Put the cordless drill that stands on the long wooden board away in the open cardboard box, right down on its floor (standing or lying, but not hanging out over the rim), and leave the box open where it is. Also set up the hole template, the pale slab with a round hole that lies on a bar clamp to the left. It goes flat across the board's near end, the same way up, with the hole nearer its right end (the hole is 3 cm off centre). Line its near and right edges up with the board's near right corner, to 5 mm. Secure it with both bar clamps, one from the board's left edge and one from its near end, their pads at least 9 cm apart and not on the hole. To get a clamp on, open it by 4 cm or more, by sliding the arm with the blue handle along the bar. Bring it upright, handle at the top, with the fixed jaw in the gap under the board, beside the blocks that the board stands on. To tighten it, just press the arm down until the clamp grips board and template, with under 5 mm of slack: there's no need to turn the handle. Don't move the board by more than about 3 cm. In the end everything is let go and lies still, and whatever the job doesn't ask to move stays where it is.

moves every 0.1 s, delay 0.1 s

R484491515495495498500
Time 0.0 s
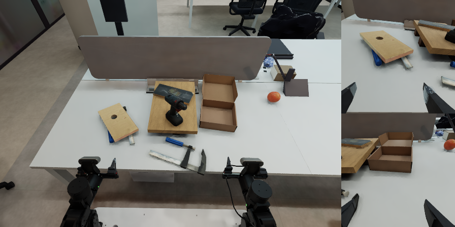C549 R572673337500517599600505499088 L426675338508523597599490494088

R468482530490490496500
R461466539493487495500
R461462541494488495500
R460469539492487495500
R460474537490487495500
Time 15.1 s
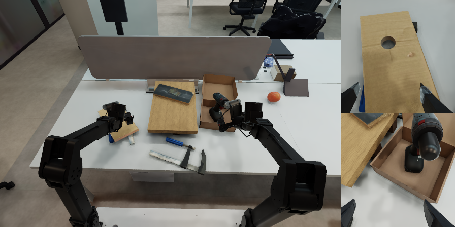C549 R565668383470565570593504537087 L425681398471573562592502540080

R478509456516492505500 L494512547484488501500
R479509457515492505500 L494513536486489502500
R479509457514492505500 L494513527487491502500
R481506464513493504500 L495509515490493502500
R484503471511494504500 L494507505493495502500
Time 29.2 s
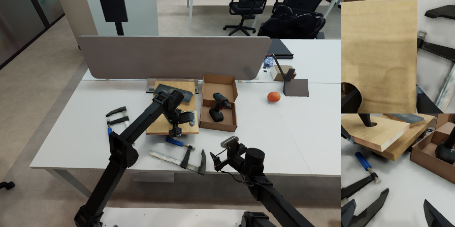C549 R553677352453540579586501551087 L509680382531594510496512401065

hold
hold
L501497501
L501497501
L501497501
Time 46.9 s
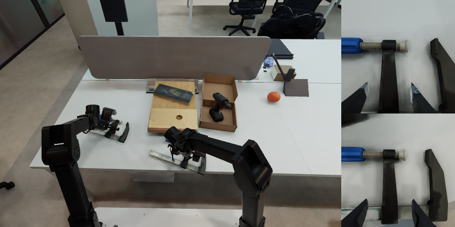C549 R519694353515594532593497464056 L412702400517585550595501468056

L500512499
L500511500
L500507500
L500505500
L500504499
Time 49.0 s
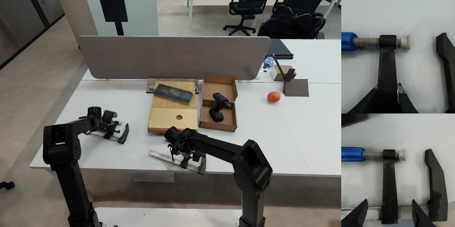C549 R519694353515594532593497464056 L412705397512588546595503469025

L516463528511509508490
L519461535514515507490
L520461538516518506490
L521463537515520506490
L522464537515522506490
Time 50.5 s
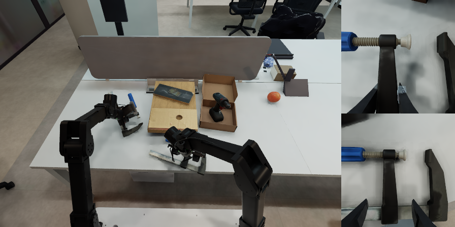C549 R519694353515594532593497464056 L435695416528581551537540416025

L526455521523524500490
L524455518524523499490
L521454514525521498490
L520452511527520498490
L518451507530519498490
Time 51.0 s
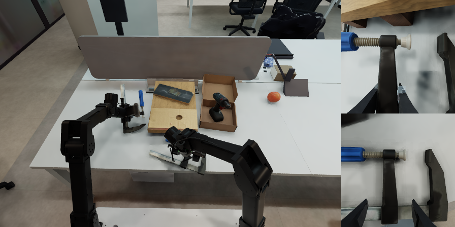C549 R519694353515594532593497464056 L443691417543572554508557418025

L515450506532518497490
L511448503533516497490
L508447500534513497490
L506446496535510497490
L504444494536507497490
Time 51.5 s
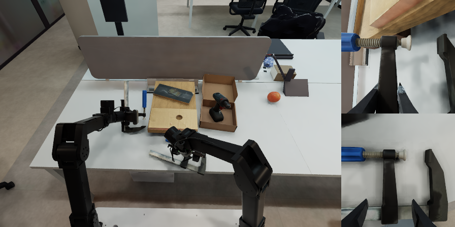C549 R519694353515594532593497464056 L446686413553555564497577436025

L504444491536506497490
L504443489537505497490
L504442488537505497490
L504440488537505497490
L505442492535505497490
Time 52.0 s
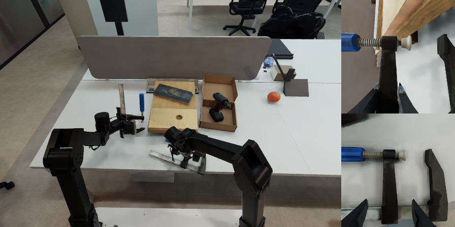C549 R519694353515594532593497464056 L445681403556529578498594467025

L505444496534504497490
L505448501529504498490
L504456503523503499490
L503462503518502500490
L502464503516502500490
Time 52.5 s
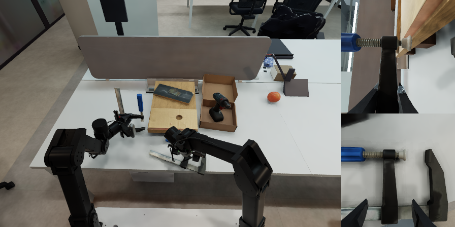C549 R519694353515594532593497464056 L445675402557512581500599486025

L502465503515502500490
L502465503514502500490
L502465503514502500490
L502468503513501500490
L501474502510501500490
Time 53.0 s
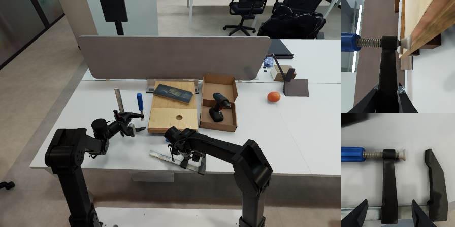C549 R519694353515594532593497464056 L446672402559508581500600491025

L500482501507500500490
L500491501504500500490
L499497501
hold
hold
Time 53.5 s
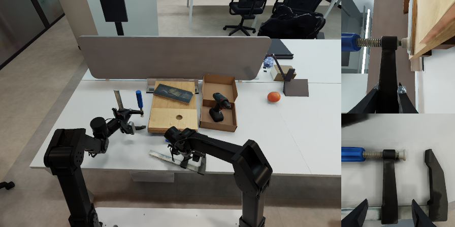C549 R519694353515594532593497464056 L446666403560501580500600499025

hold
L508503498502499502490
L517505495503499504490
L524506495503500504490
L527508495
L527508496
L525509497
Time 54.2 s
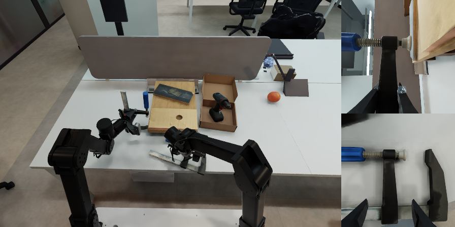C549 R519694353515594532593497464056 L454666402559499581496600504025

L524511498
L524512498497500500490
L517514499494500498490
L509516499490501496490
L498519500486500493490
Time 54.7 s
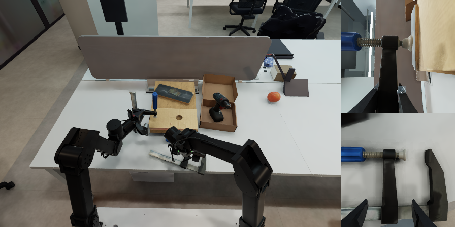C549 R519694353515594532593497464056 L464665401559498581496600506025

L491523500483500491490
L492529499483501492490
L496535498484502494490
L500541497486502497490
L502547497486501499490
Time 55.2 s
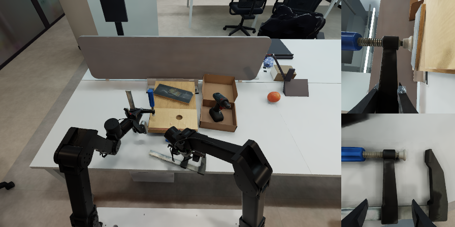C549 R519694353515594532593497464056 L461664402559495581506600501025

L501552497485500499490
L500555498483500500490
L500557498481500500490
L500555498480500501490
L500554497480499501490
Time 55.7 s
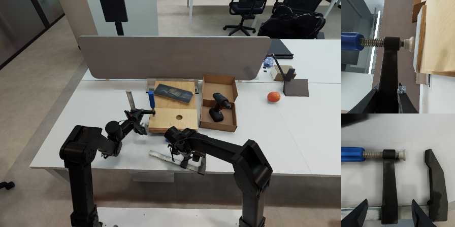C549 R519694353515594532593497464056 L462666403560491580508600506025

L500555497480499501490
L499557497480499501490
L499558497480499501490
L499557497480499501490
L499554497480499501490
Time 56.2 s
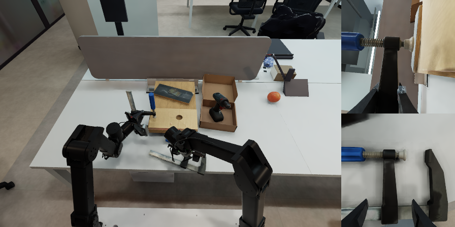C549 R519694353515594532593497464056 L462670403560490579508600506025

L499551497480499501490
L499550497480499501490
L499550497480499501490
L499545497481499500490
L500539496483500500490
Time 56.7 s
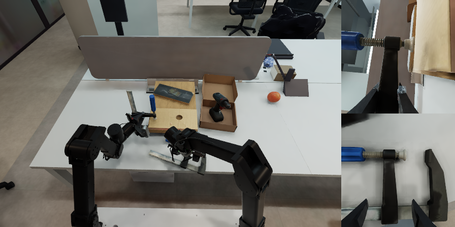C549 R519694353515594532593497464056 L462673403559493580508600503025

L500531497486501501490
L500524498489501501490
L500522498489501501490
L500521498490500501490
L500521498490500501490
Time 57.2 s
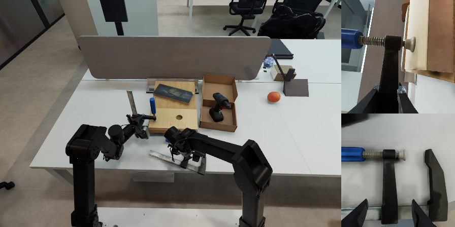C549 R519694353515594532593497464056 L462676402559496581508600498025

L500521498490501501490
L500518498491501501540
L500515498491501501540
R499507501 L500510499492500502538
R498513502500499500500 L499499501497500502518
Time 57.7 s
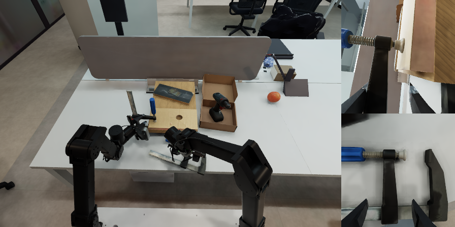C549 R519694353515594532593497464056 L463682401560504580509599488065

R498517502 L497491493499499502505
R498517502 L495487483499499502500
R498517502 L492482477497500502500
R498517501 L490479476496500501500
R499517501 L485477476494501501500
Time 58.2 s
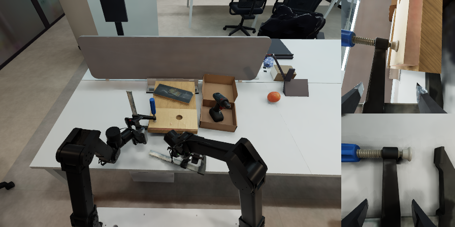C549 R518701353515594532593497465056 L460680394558512580508597479070

R499516501 L482478475492502502500
R499511501 L486482483494502502500
R499506500 L482485488496502502500
R500506499 L474486489495502503500
R501506498 L476484492498502503500
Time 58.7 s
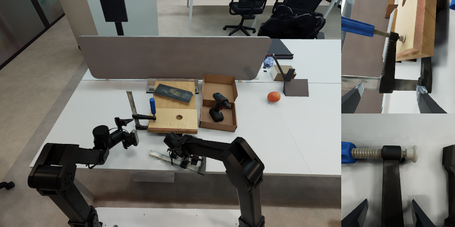C549 R518705354515593533594498465056 L450673385558524578509593465070

R501506498 L477485495499503502500
R501506498 L474485498500504502500
R500506498 L472484499501503502500
R500506498 L485486499503503503500
R500506498499499501460 L489487498503504503500
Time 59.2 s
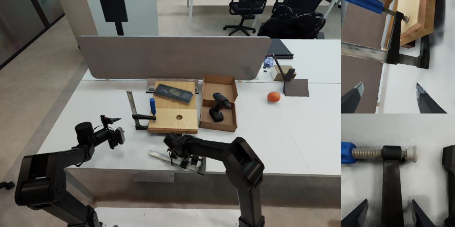C549 R518705354515593533594498465056 L436671383557530577510590457070

R501506498499499501460 L488486499503504502500
R504506496498499499460 L486486500503503502500
R502506495497500499476 L490487500504503503500
R503506495497500499476 L493487500504504503500
R503506495497500499476 L494487500504504502500
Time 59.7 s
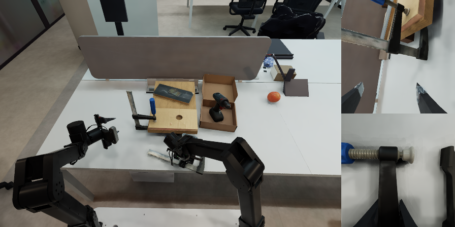C549 R517705355513593535594500465025 L430669382557532575510588454070

R503506495497499499490 L495487500504503502500
R503505495 L495488500504503503500
R502505496 L495487501505503503500
R502505495 L496487501505503502500
R502505496 L500488500505503502500
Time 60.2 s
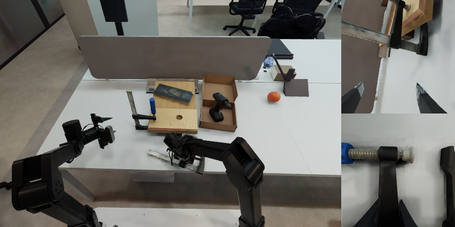C549 R517705355513593535594500465025 L426669382557533575510588453070

R502505496 L502489500505504502500
R502505496 L502489501505504503500
R502505496 L502488501505503503500
R502505496 L501489501505503502500
R502505496 L501492501504502501500
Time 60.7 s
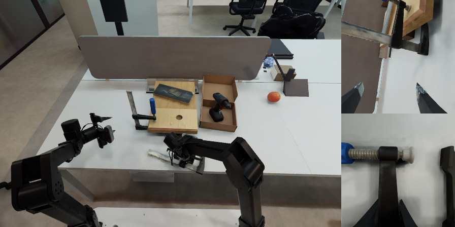C549 R517705355513593535594500465025 L426667382558533574508589455070

R502505496 L501495501503501501500
R502505496 L500496501
R502505496 L500497500
R502505496
R502505496
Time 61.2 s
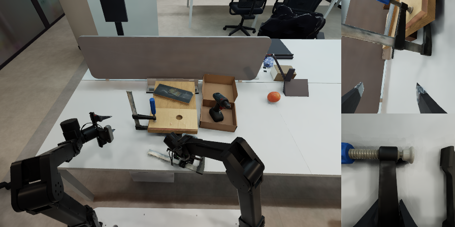C549 R517705355513593535594500465025 L426666382559531575507590457070

R502505496
R502505496
R502496493498500500490
R502487490498500501490
R500480489499499504490
R498473491501499506490
R489467503506498508490
R481463516510498511490
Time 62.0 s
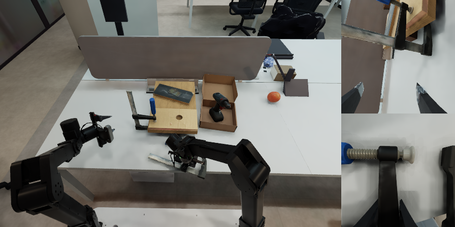C549 R518703348510596528594500466025 L426666382559531575507590457070

R473462523512496515490
R469461526513494518490
R467462529513492521490
R468462531513491523490
R469463532513491524490
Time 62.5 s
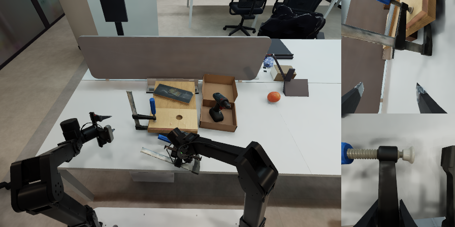C549 R509696353488594532594521474025 L426666382559531575507590457070

R469463531513491524490
R473462528513491525490
R476459526513491527490
R484455522513493528490
R490452520514494529490
